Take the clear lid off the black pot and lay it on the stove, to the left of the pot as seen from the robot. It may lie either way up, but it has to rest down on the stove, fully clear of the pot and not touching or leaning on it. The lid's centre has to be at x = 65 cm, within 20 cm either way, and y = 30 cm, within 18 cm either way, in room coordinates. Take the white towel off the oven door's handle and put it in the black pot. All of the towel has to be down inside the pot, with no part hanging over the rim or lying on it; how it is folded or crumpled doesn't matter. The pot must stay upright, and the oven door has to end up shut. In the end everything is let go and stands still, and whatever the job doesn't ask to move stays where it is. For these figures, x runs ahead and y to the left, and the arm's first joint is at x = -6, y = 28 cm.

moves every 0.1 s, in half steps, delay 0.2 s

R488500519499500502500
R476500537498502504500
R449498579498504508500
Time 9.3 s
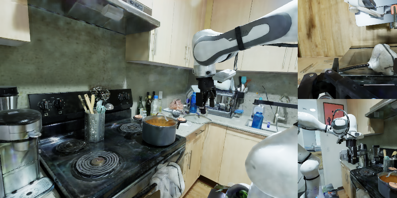C509 R572539418523597507429522433088e610471306

R426496615496506512500
R404498648494506515500
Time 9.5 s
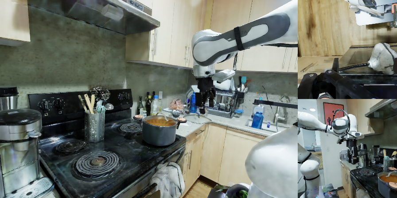C509 R570539420521597508429521433088e609470308

R393500670492508516500
R388506683490508515500
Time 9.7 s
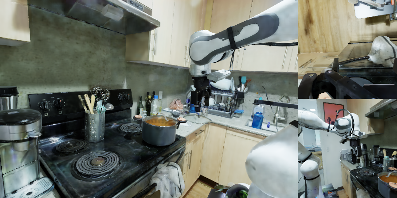C509 R564539428517598508427518434088e605467315

R387508689491506513500
R387512694491506513500
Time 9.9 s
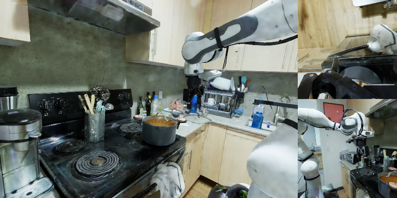C509 R557539439512599506425513436088e598464326

R385516693493506514500
R393524681493504512500
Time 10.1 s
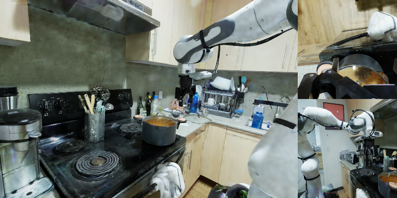C509 R549540451508600504423508437088e589463338

R402530670494504511500
R424530636496502507500
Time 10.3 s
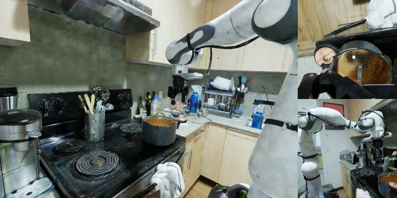C509 R543541460504600502422505438088e582464347

R443524608497500505500
R470512570
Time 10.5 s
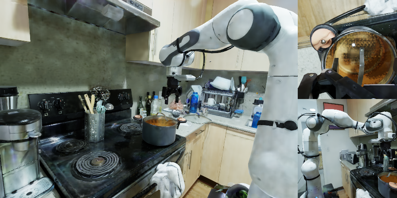C509 R534545473501600501420501439088e573467359

R488496541
R498488521
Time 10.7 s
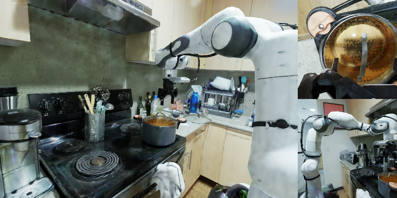C509 R531548479500600501420501440088e568470364

R502484510
R502486505
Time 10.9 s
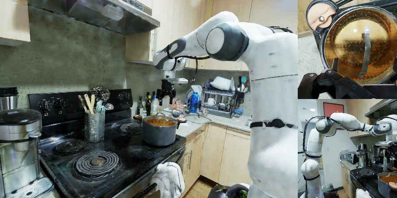C509 R530549481500600501420501440088e567472366

R500488504
R500492504
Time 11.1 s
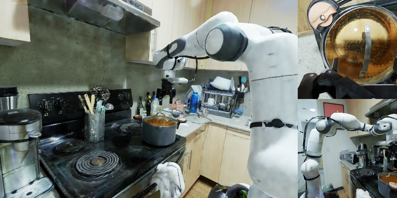C509 R530548481500600501420500439088e567472367

R500498504
R500502504
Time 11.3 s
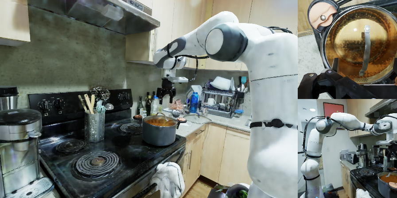C509 R530547481499600500421500439088e567472367

R501504503
hold
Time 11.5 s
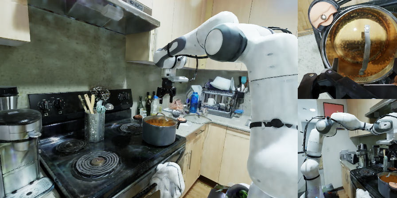C509 R530546482499600500421499439088e567472367

hold
hold
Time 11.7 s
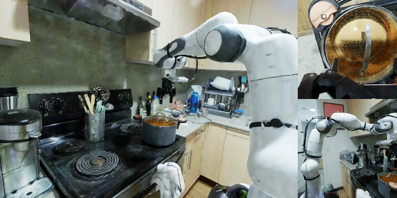C509 R530547482499600500421499439088e566472368

hold
hold
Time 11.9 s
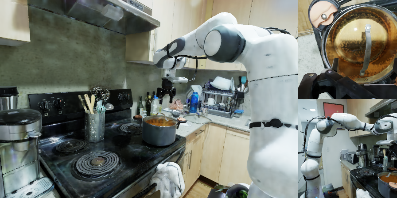C509 R530547482499600500421499439088e566472368

R494514499500502500500
R487528500500504500500
R476558503500508500489
R466582505502512501489
R467590507503514499487
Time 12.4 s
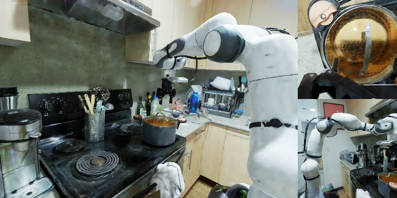C509 R530549482499600499421499439085e566473369

R471588503503512499500
R479568500504508500494
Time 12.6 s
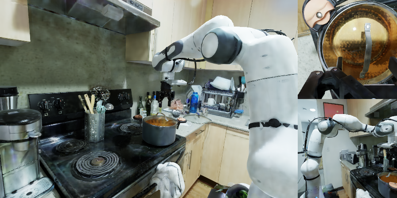C509 R528553483499600499419499441076e565474370

R486550497504506502500
R489528494504506502460
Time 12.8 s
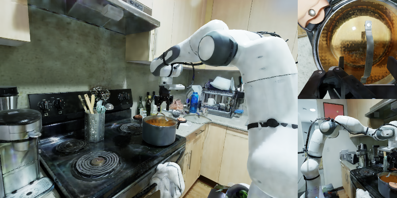C509 R527560483500600498418499442072e563475371

R490514493504504502460
R489508494505504503460
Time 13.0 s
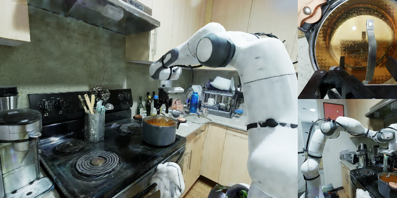C509 R526564484500600498418499443067e562476372

R489506494505504503460
R489506494504504502460
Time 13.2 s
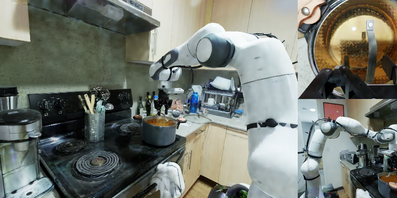C509 R526564484500600498418499443048e562476372

R490506493504504502462
R493504492504504502471
